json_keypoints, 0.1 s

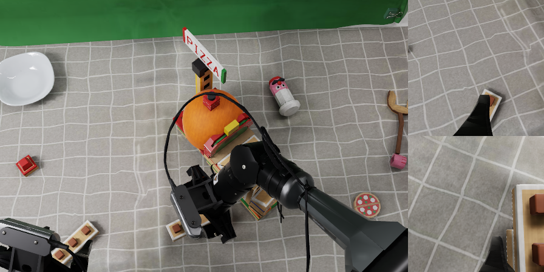R 289 48 51, -19 46 -87, 92 38 0, 57. L 241 249 172, 66 -24 -71, -35 -94 0, 66. Camera 94 41 929, 38 -3 -92, -7 -100 0
{"right": {"points": [311.4, -7.6, 155.3, 253.1, 32.9, 51.1, 324.4, 62.2, 51.1]}, "left": {"points": [162.1, 278.7, 257.4, 226.4, 209.0, 172.2, 256.3, 289.7, 172.3]}}

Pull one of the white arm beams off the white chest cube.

{"right": {"points": [311.2, -8.2, 154.0, 271.3, 40.4, 50.2, 305.6, 54.5, 50.2]}, "left": {"points": [162.1, 278.6, 257.4, 226.4, 209.1, 172.2, 256.3, 289.5, 172.3]}}
